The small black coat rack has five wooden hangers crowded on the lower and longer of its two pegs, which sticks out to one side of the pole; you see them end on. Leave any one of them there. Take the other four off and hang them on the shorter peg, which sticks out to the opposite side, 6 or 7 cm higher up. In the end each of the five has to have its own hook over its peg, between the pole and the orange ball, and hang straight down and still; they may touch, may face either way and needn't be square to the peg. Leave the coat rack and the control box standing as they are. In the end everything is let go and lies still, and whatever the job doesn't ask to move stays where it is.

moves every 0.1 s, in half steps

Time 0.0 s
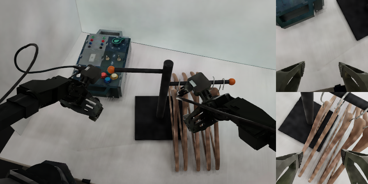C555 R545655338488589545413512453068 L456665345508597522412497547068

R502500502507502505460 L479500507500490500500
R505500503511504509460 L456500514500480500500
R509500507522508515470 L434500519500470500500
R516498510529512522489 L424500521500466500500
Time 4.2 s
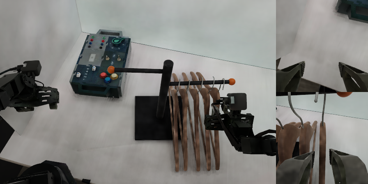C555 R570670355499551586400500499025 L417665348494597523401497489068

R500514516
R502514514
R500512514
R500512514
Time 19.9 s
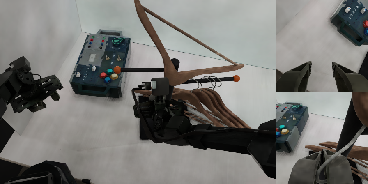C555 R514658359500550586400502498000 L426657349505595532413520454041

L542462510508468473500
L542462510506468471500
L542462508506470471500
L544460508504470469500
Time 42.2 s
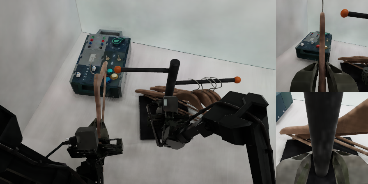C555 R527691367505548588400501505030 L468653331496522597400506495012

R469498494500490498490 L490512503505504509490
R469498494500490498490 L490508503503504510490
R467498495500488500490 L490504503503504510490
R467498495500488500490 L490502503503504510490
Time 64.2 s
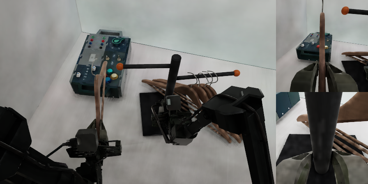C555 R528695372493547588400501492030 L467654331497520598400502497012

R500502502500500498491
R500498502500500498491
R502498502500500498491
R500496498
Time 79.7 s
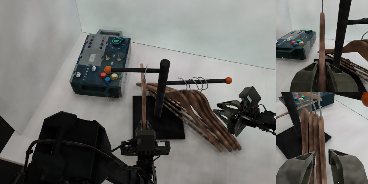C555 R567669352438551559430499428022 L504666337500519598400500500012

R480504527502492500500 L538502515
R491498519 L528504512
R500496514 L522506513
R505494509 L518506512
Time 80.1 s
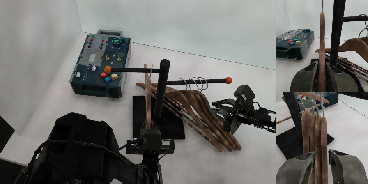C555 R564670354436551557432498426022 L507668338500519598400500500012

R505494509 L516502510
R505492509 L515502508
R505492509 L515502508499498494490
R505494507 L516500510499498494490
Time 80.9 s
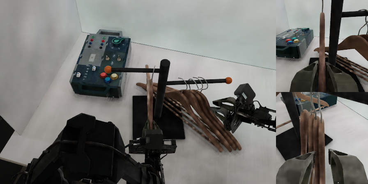C555 R565670355436551558432499426022 L509671340500519598400499500012

L507492505499498494490
L507492505499498494490
L506492503
L506492501
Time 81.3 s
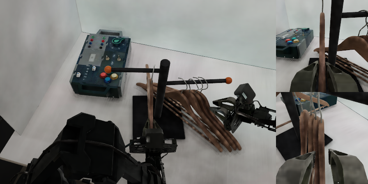C555 R565670355436551558432499426022 L509671340499518598400500499012

L504492501
L502496500
hold
hold
hold
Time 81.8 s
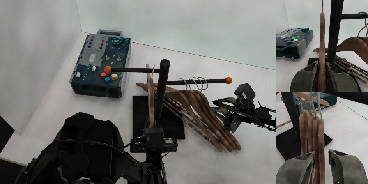C555 R565670355436551558432499426022 L510670340499519598400502499012

R493506507 L500500500500500500529
R484512516 L500500500500500500529
R478518519 L501484492492500499522
R478522517 L500468486482500501500
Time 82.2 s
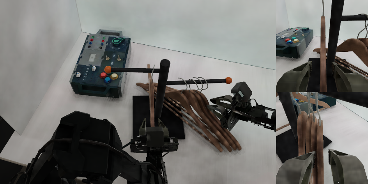C555 R563670358437550559432500427022 L510668340499521598400503498039

R484522512 L499452476470502502500
R487518510 L494446469464502501500
R493514505 L470458472462498501500
R494510503 L448474475460494502500
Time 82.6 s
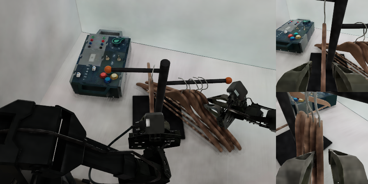C555 R561672360437550559432500427022 L508658336498541591400504496039

R496510499 L427494484460490504500
R498510498 L416504492462486503500
R498510498 L411510496464484505500
R498510498 L409512497464486505500
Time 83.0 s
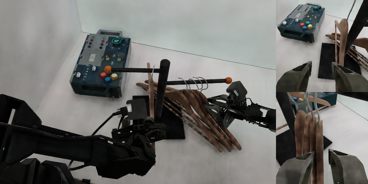C555 R561673360437551559432500427022 L495656335491561579401502487039

R498506498 L411512496464486505500
R498504498 L411512496464486505500
L411516498467486507500
L413520500468488504500
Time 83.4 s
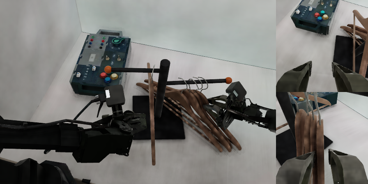C555 R561673360437551558432500427022 L480655335485575564402498479039

L415522502472490504500
L415526502475488506500
L415526502475490506500
L413528502473490506500
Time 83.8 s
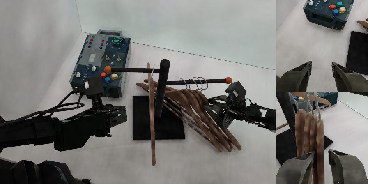C555 R561673360437551558432500427022 L465657336480584551404493473039

L416528504474490504500
L418526503474490504500
L419526501474490504500
L421526499474490504500
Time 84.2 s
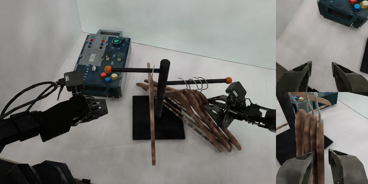C555 R561673360437551558432500427022 L450659338477590538406489469039

L420526493478492503500
L421524487480494503500
L421522481482494502500
L420522477484494502500
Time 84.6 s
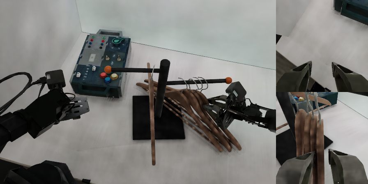C555 R561673360437551558432500427022 L438660337475592529407485466039

L422522477486496502500
L424522474486496502500
L428520476486496502500
L430520477486494502500
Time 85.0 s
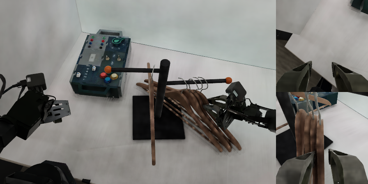C555 R561673360437551558432500427022 L422662333473594522408481465039

L432520479486494500500
L432520477486496500500
L436520479488496500500
L445520481488496500500
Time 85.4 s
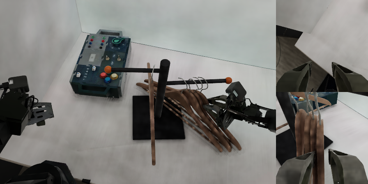C555 R561673360437551558432500427022 L409663330471594517410479463039

L457520484488498498500
L468520486490498497500
L473516492492498497500
L477512495494500499500
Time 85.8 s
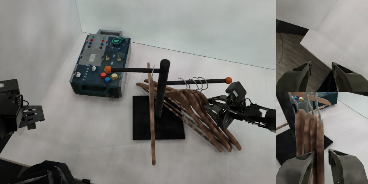C555 R561673360437551558432500427022 L404664328471595513410477462039

L482510499
L484510502496500499500
L486510502
L488510504
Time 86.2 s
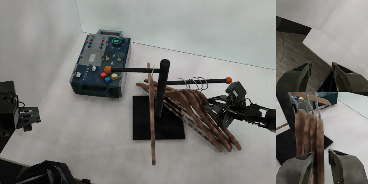C555 R561673360437551558432500427022 L400665326470595511410476462039

L488508504
L489506506496500499500
L491506505
L495506507
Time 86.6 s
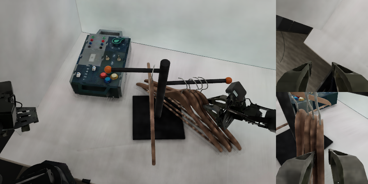C555 R561673360437551558432500427022 L399665326470595510411476462039

L497506506
L497506506
L497506506
L497506506
L499506504
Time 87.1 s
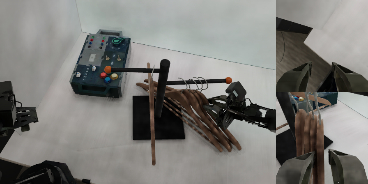C555 R561673360437551558432500427022 L398666326471595509411476462039

L501502504
hold
hold
hold
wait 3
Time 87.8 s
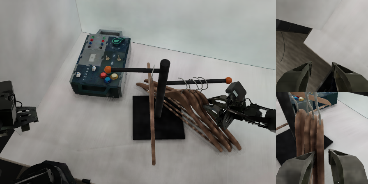C555 R561673360437551558432500427022 L398666327471595509410476462039

R500500498500498500478
R500500500500500500478
R500498500500500500489
R500498502500500500489
R502500502500500500489
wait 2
R506484497
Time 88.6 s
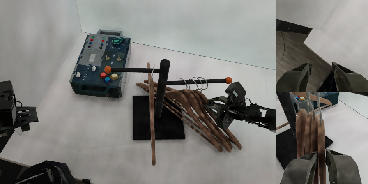C555 R560673359436551558433500426012 L398666327471595509410476462039

R513468494
R530458486
R546452480
R551452473
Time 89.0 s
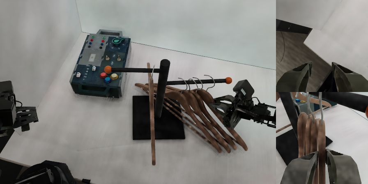C555 R565668357436551557433499426011 L398666327471595509410476462039

R550456469
R531470475
R514484486
R503494494
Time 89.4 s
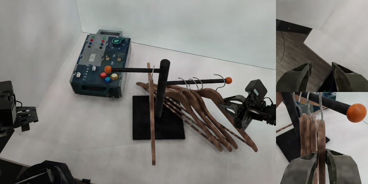C555 R570664354436551557433499426011 L398666327471595509410476462039

R499496494
R501494496
R501494496
R501496496
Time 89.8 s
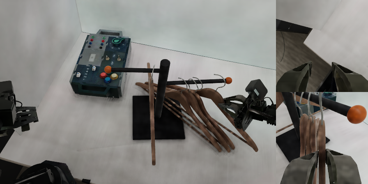C555 R570663354436551557433500426011 L398666327471595509410476462039

hold
hold
hold
hold
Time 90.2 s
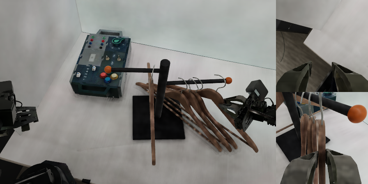C555 R570663353436551558433500426011 L398666327471595509410476462039

hold
hold
hold
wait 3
R522498497500510500490
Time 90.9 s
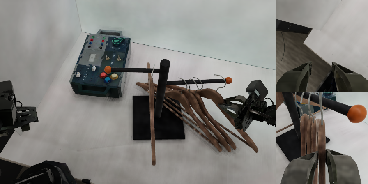C555 R570663353436551558433500426011 L398666327471595509410476462039

R542498494500520500490
R565498489500532500490
R577498487500536500490
R583496484500538500490
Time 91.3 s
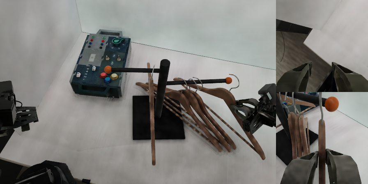C555 R582662352448550569420500440011 L398666327471595509410476462039

R583496484500538498490
R564492483500542500490
R546486485504544501490
R524482487506546503490
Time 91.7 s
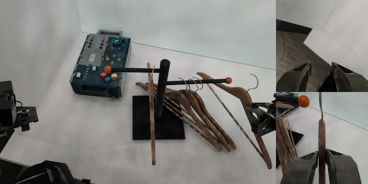C555 R593660349468549581407500463011 L398666327471595509410476462039

R516482486506546503490
R506480487508544503490
R498480486508544503490
R494482487508542503490
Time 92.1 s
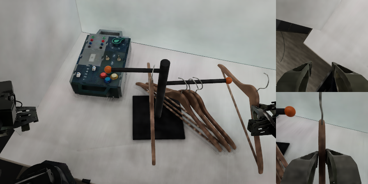C555 R595655346493544590400502491011 L398666327471595509410476462039

R494484487508540503490
R494486489506536503490
R492488489505532503490
R493488491503528504490
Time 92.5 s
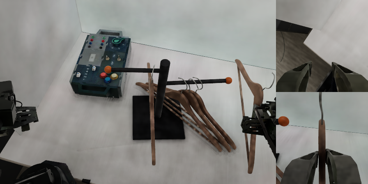C555 R595652345512539591401503511011 L398666327471595509410476462039

R493488493503524504490
R491486495503520504490
R491484495503518506490
R489480495503514506490
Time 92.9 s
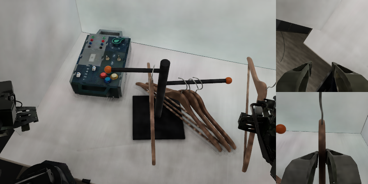C555 R595647343526536590404503526011 L398666327471595509410476462039

R488476498503512504490
R486466500505508503490
R484456504505506503490
R485442508505502503490
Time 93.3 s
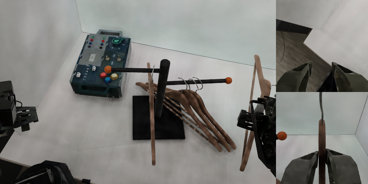C555 R594642341532534588405504532011 L398666327471595509410476462039

R481432511506500503490
R482430513506498503490
R480432513506496503490
R480432513506496503490
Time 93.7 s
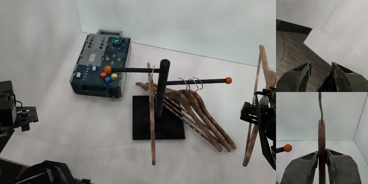C555 R593632341532532589406503533011 L398666327471595509410476462039

R478430513506496503490
R476420513506494503490
R471410512506494501490
R455398512506492501490
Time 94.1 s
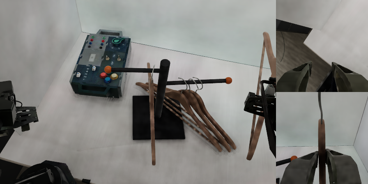C555 R591620341532529590405503532011 L398666327471595509410476462039

R439388513506488501490
R425398512506484501490
R421412513506484501490
R417426512504484499490
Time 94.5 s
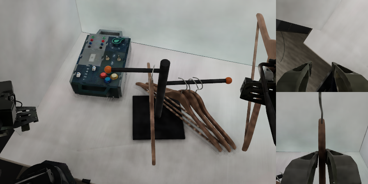C555 R579603342526526593404501526011 L398666327471595509410476462039

R415438512504484497490
R411448512503482495490
R411452514503482495490
R409458513501482496490
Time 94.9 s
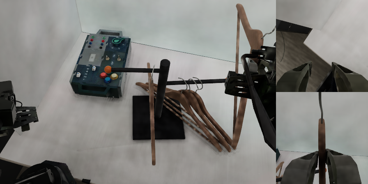C555 R566596342518526595402501518011 L398666327471595509410476462039

R405460513502482498490
R403466512504482497490
R401468512504482497490
R400468510504482497490
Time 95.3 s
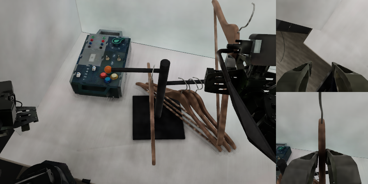C555 R552592342509527596400501509011 L398666327471595509410476462039

R398470510504482497490
R398472508504482497490
R398472506506482497490
R398474504506484497490
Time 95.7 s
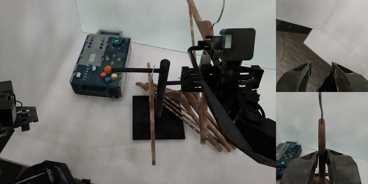C555 R537590343501528596400502500011 L398666327471595509410476462039

R396476504506484497490
R395476502504484499490
R395480501504486499490
R395480499506486499490
